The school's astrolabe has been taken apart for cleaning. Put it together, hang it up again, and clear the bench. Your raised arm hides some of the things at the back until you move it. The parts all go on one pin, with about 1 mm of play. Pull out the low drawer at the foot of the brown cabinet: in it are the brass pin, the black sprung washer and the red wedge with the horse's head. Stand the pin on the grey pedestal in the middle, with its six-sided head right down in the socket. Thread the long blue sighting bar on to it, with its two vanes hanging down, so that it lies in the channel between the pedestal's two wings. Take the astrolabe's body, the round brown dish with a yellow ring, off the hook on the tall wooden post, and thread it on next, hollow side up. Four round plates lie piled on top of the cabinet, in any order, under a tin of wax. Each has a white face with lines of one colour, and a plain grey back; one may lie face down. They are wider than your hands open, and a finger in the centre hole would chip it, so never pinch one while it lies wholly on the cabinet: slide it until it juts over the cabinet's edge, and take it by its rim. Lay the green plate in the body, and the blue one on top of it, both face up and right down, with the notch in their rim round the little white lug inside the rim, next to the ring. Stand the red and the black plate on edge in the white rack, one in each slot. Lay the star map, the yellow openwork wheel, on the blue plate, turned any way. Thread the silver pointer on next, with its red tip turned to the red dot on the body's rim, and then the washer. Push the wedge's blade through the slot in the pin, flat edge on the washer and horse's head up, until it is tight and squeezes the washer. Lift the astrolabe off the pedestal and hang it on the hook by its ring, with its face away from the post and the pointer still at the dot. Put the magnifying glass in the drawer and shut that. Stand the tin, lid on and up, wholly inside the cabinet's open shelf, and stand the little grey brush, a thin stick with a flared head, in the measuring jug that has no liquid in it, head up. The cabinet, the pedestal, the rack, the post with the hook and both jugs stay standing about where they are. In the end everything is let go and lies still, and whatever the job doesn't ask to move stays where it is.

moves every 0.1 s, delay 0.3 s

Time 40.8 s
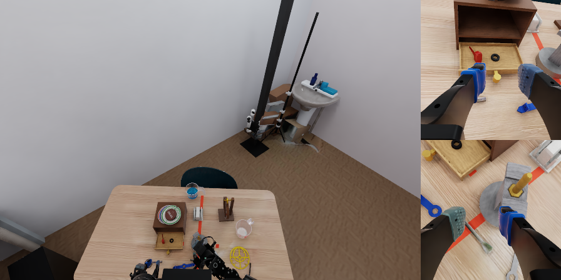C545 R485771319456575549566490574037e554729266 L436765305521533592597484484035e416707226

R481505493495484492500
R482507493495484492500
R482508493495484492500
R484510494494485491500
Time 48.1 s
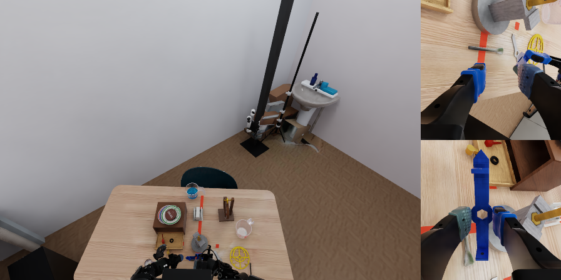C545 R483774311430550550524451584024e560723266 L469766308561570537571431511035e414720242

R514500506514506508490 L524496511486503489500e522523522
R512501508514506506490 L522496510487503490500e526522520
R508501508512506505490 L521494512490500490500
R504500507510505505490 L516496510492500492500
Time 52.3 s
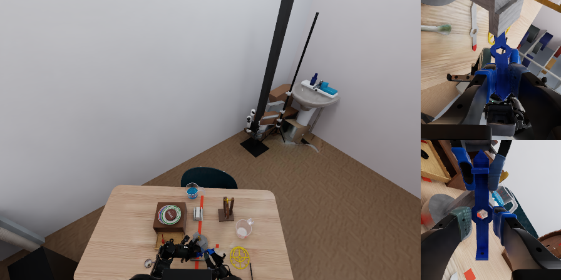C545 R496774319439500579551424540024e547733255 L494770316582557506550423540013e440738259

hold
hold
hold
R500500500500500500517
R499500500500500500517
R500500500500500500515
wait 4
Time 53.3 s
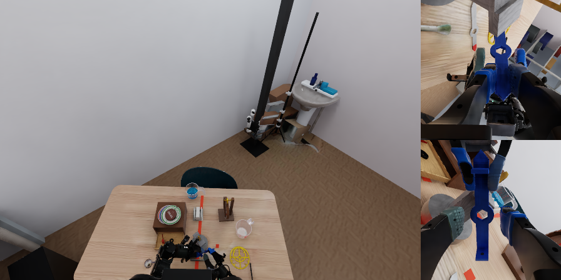C545 R496774319439500579551424540040e548733255 L494770316582557506550423540013e440738259

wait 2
R508501490
R516501480
R524501484496504503493
R528500494492507507493e502494482
R523497510491509510500e497498487 L495492505505500501490
R519496520490512512500 L490484511510501502490
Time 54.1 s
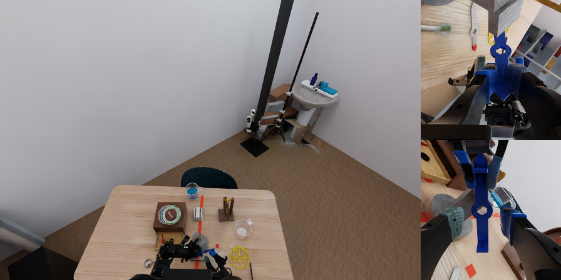C545 R501774315441499580555426539039e548732253 L494770316582557506550423540013e440738259

R513494524490511513500 L491478519516501503490
R513494526491511513500 L492479524519501505490
R514493527491511512500 L495477526520501505490
R514492529492511512500 L495477525521501504490
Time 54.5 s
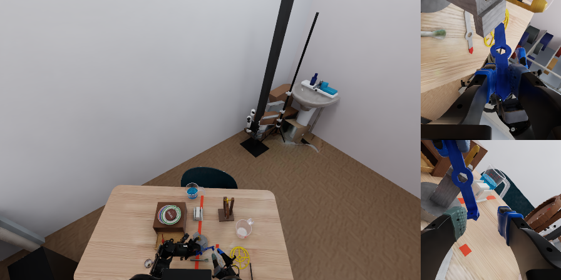C545 R509773320450502587568439541034e549731250 L493766318581557510551421533013e439738259

R513492528492511513500 L495477524521501504490
R514493528492511513500 L495478522520501505490
R512492528492511513500 L495478521520501506490
R513491529492511512500 L496478519520502506490
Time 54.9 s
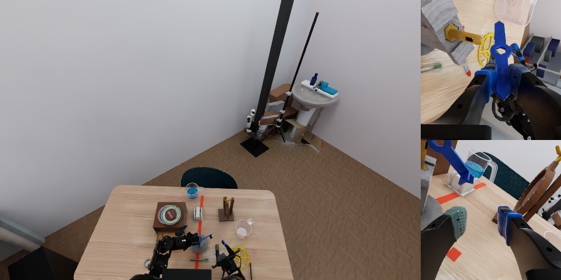C545 R515772330464508593583458536034e549731251 L491758328578557525556418510013e438738262

R513491529492511513500 L496479516519502506490
R513491529492511513500 L496479515519502506490
R513491528492511513500 L497481513519503506490
R513490529493511513500 L497483512519503507490
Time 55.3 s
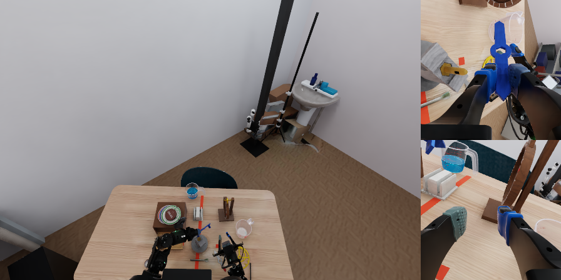C545 R521770341477516596594478526034e548733253 L489750335574555539563423488013e436738265

R511491525494509511500 L496486510519503508490e488496505
R508491522495508509500 L497487508519503508490e487496503
R504494513498504505500 L496492505518504509490
R500495506 L497495503518505509490
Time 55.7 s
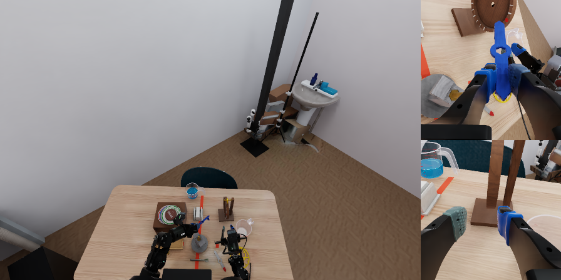C545 R527769351489526596599498512034e546734257 L488744340571549550568435467013e434737267

L496501501517505509490
L497506498516506509490
L496516493515506508490
L495523489515507508490
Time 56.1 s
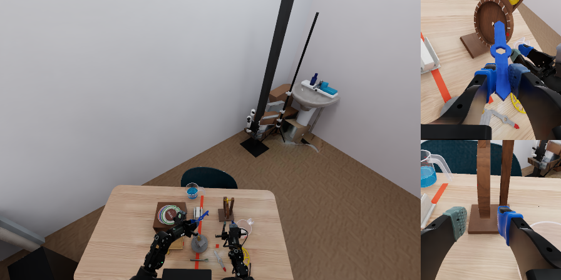C545 R529767355492528596600504507034e545735259 L487740343569542559573458446013e429736267

L493531481514507508490
L493533477513508508490
L495525482506505505490
L496520483504504504490
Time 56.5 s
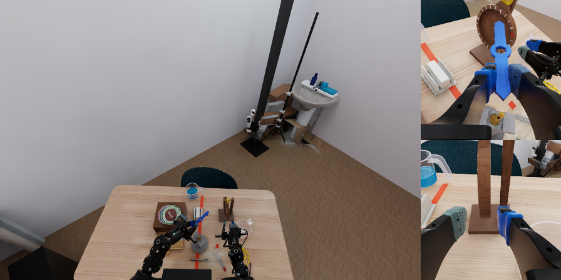C545 R529767355492528596600504507034e545735259 L486746340570533563570481431013e425734263

L497516482507504503490
L497519480505505504490
L497518482503504504490
L498510489502502502490
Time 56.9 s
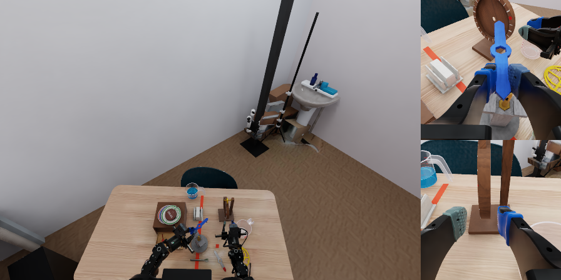C545 R529767355492528596600504507034e545735259 L484753334572530562567495426013e423733258

L499510494
L499511496
L500511497500501501490
L500509497e497499503
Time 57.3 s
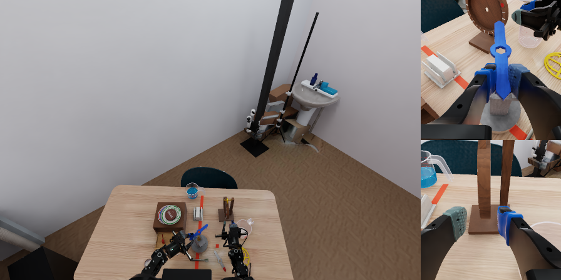C545 R529767355492528596600504507034e545735259 L483758330573530561564500423013e421731255

L500508498
L499508499
L499507500
L500504500
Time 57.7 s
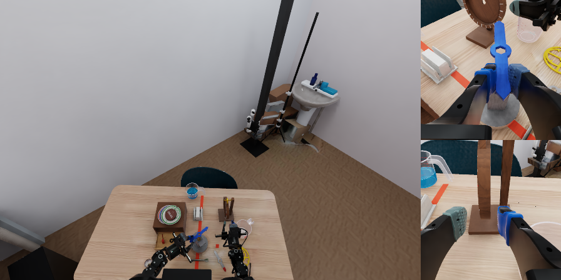C545 R529767355492528596600504507034e545735259 L484762328574531560563499422013e421731255

hold
hold
hold
hold
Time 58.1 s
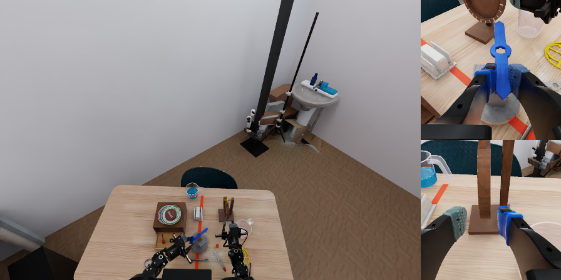C545 R529767355492528596600504507034e545735259 L483764328574531560563500422013e421731256

L499500499
L499501498501501500490
L499501498
L500502498
L500502498
L500504498
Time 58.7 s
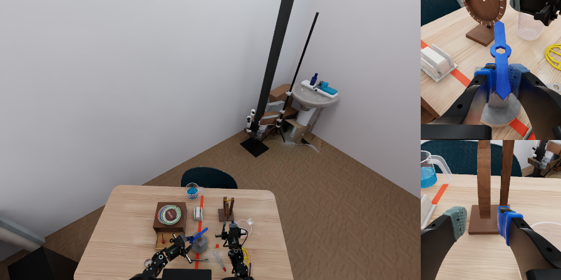C545 R529767355492528596600504507034e545735259 L483764328574530560563501422013e421731256

L500505498
L500505499
L501504500
L501503500
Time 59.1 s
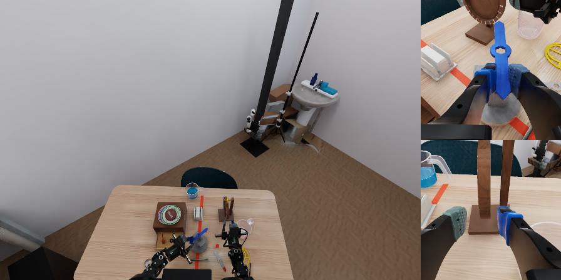C545 R529767355492528596600504507034e545735259 L483764328574530560563501422013e421731256

hold
hold
hold
hold
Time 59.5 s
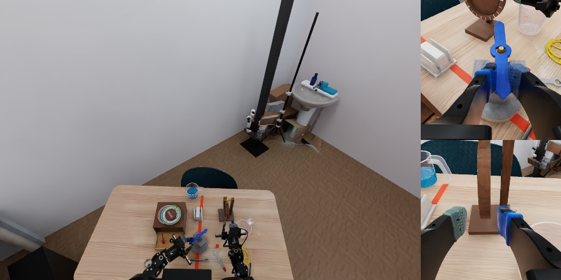C545 R529767355492528596600504507034e545735259 L482766328574531560563501422013e421731256

L501503500
L501506500500500499490
L501511500
L501513501
L501512500
L501510500
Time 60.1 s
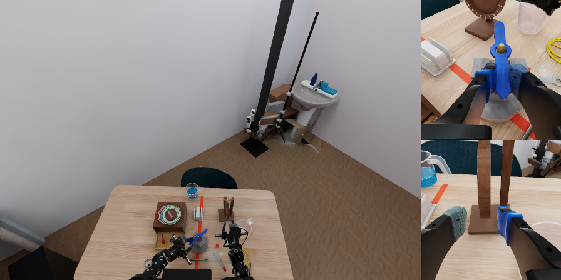C545 R529767355492528596600504507034e545735259 L483768328574531560563501422013e421732256

L500508501
L500505501
L501504501
L501506500
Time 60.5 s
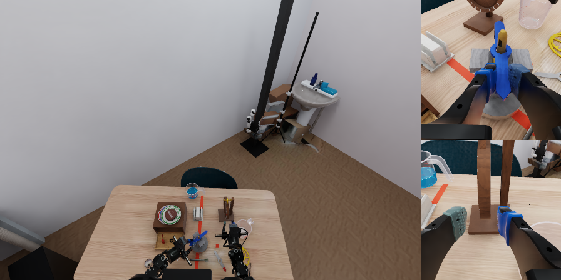C545 R529767355492528596600504507034e545735259 L483773328574531560563501422013e423733258

L500508500
L500506500
L501503501
hold
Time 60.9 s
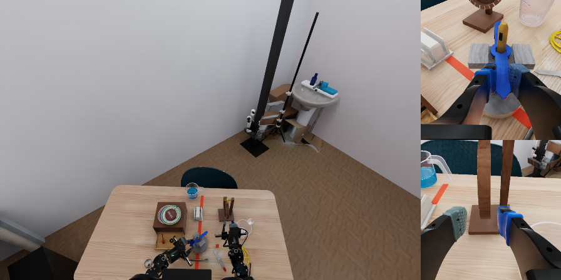C545 R529767355492528596600504507034e545735259 L483775328574531560562501422013e423733258

L500501500499500500517
L500501500499500500517
L500500500500500500514
hold
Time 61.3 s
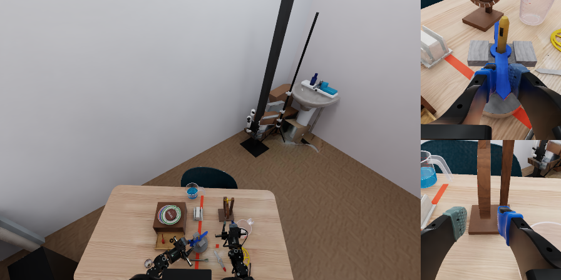C545 R529767355492528596600504507034e545735259 L483776328574530560562501422015e424733259

hold
hold
hold
hold
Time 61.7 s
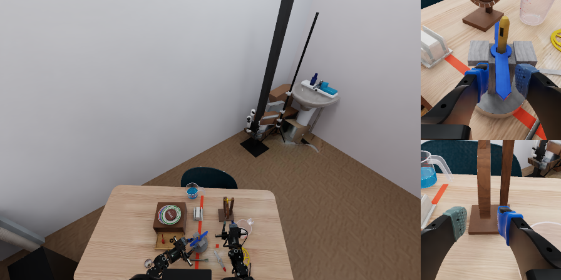C545 R529767355492528596600504507034e545735260 L483776328574530560562501422029e424733259

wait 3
R500501508499500500500 L496498497
R499502514 L492496494
R499501517499500500500 L491495493
R497501512 L492499494
R497500509 L493498494
R497502508 L494497494
R498503508 L493498494
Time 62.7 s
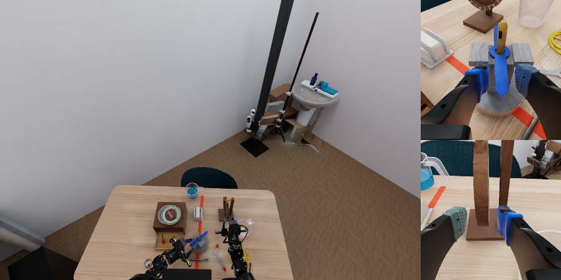C545 R529767360493529596600505506034e544736264 L481774327574529560563500422029e422732257

R498502508 L493498495
R497502508 L493498495
R497502508 L493497495
R497501505500500500466 L495499496
